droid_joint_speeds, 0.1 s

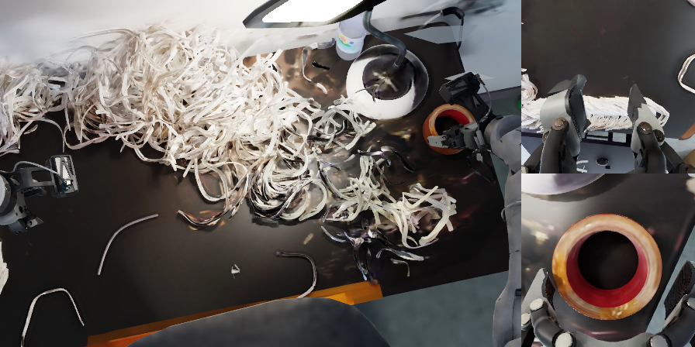R joints -65 -54 98 -61 -63 -37 55, 477 -501 31, 48 14 -87, 27 -96 0, 121. L joints 0 -34 15 -82 37 -49 -44, 451 350 131, 6 -4 -100, -99 -10 -6, 40. Camera 191 -24 1044, 26 -5 -97, -20 -98 0

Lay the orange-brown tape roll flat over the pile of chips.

[0.02, -0.01, -0.03, 0.05, -0.05, 0.00, -0.07, 0.03, 0.00, 0.00, 0.00, 0.00, 0.00, 0.00, 0.00, 0.67]
